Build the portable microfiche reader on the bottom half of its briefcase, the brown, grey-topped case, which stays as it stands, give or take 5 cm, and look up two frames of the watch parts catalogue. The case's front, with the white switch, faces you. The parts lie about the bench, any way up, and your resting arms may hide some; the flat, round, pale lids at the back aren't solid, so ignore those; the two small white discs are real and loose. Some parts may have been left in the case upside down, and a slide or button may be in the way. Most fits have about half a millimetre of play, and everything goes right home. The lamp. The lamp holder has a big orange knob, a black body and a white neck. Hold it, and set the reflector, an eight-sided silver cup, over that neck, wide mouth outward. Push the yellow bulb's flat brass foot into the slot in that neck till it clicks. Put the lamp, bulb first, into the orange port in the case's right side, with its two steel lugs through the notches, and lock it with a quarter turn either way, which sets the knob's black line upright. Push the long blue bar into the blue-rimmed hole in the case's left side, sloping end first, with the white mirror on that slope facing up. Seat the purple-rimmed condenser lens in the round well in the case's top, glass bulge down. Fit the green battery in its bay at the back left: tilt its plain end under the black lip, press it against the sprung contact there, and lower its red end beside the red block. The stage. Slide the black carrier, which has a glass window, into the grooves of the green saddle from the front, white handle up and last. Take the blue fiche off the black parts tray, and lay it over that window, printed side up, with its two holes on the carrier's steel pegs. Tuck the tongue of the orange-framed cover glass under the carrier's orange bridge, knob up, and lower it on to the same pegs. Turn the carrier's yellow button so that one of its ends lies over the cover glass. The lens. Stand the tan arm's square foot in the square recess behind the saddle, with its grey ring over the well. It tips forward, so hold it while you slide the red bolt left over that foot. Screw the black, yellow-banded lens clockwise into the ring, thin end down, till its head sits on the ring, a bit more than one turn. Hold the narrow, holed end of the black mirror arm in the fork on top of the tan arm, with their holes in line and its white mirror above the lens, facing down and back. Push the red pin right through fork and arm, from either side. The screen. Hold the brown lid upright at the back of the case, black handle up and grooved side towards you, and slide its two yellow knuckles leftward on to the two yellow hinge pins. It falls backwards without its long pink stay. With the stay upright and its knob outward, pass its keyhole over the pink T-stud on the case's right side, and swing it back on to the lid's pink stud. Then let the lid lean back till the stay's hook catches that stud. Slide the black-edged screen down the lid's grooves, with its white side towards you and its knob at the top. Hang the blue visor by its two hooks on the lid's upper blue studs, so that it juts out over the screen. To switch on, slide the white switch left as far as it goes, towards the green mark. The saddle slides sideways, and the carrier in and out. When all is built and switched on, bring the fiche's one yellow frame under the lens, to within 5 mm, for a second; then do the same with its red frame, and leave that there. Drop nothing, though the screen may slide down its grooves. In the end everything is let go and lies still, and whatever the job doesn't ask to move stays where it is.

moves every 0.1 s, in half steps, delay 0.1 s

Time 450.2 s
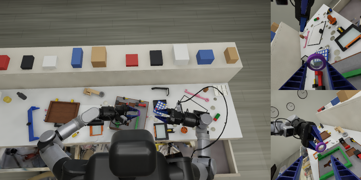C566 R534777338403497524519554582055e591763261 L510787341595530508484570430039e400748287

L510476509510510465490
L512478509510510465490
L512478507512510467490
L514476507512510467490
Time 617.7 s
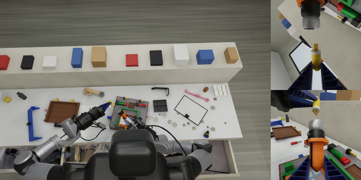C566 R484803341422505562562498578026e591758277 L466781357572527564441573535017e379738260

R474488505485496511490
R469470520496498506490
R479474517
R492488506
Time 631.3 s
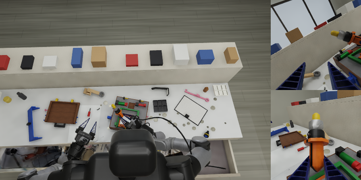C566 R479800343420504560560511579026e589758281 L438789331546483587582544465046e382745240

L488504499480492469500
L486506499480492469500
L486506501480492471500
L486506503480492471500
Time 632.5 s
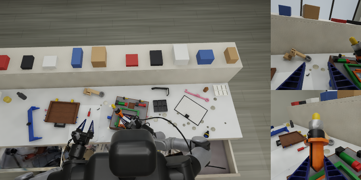C566 R479800343420504560560511579026e589758281 L431792333523498597595481477046e380741236

hold
hold
hold
L492502506493494488500
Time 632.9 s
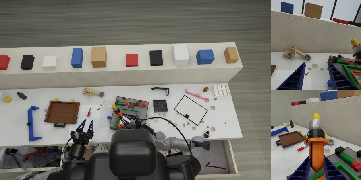C566 R479800343420504560560511579026e589758281 L431791333522500597595478478046e380740236

L485504511483486475500
L487500511482484471500
L491498510484486471500
L491500510484484471500
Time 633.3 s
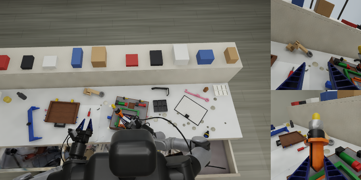C566 R479800343420504560560511579026e589758281 L428793335513508599591460491046e380739235

L489502511482482471500
L491500512483482473500
L493498512483482473500
L493500514483480473500
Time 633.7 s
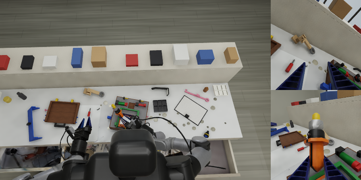C566 R479800343420504560560511579026e589758281 L426794336504518598582444507046e379739235

L493498518487478473500
L493496520487476473500
L493496520487476473500
L495494522489476473500
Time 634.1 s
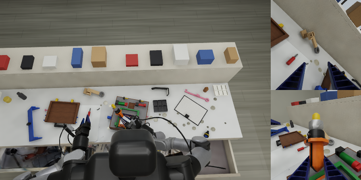C566 R479800343420504560560511579026e589758281 L423795339491532594564430530046e380741237

L493498522489476475500
L495496522491476475500
L495496524491474475500
L495496524491472475500
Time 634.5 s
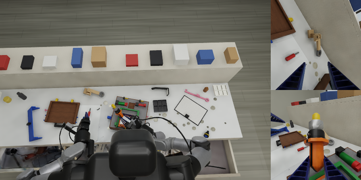C566 R479800343420504560560511579026e589758281 L422796343481543588543423547046e383746242

L495494526491472477500
L495496526491472477500
L494496528493472478500
L494498528495470478500
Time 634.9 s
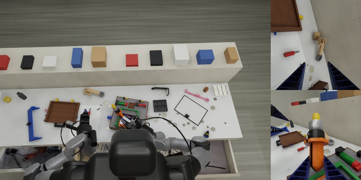C566 R479800343420504560560511579026e589758281 L420797347472554579518422560046e388753248

L494498530495470478500
L494500530495470476500
L494498530495468478500
L496500530495468478500
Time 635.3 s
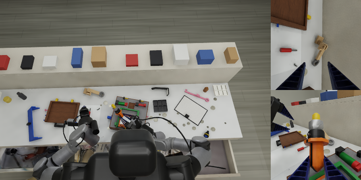C566 R479800343420504560560511579026e589758281 L419797353466563570491424564046e395760257

L496500532497468478500
L494500532497468480500
L498500534497468480500
L500500538497468478500
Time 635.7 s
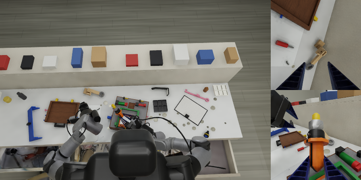C566 R479800343420504560560511579026e589758281 L419798358462570561468428562046e403764265

L502500538497468478500
L502500542499468478500
L505500546499468478500
L507500548499468478500
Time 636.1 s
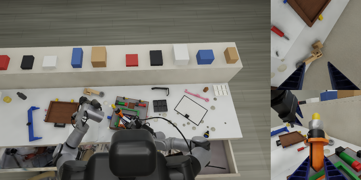C566 R479800343420504560560511579026e589758281 L419798367461578549441438551046e414765278

L509500553499468478500
L509500553499468478500
L511498555501468478500
L509508553501470480500
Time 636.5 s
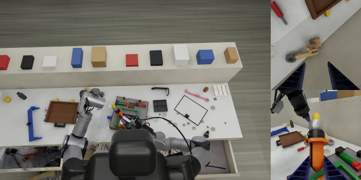C566 R479800343420504560560511579026e589758281 L421798377463584540421449535046e423761289

L505514546499474484500
L502514534499480488500
L499518522500488492500
L495522512
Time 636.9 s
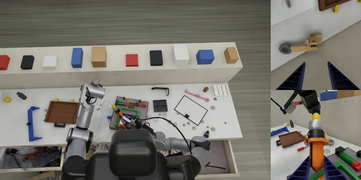C566 R479800343420504560560511579026e589758281 L422801386467588535412458521046e429755298

L496522506e490492503
L498514506e488492505
L496510506
L500510506500498500500
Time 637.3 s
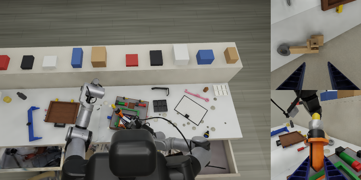C566 R479800343420504560560511579026e589758281 L421805387467588534411459520046e429754298

L498510504
L500508504
L500508504
L502508504500498498500
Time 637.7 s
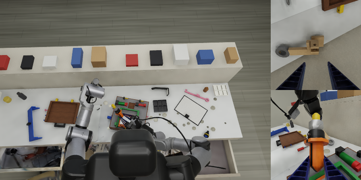C566 R479800343420504560560511579026e589758281 L421807388467588534411459519046e429754299

L502504502e492494504
Le490494503
L496498502
hold
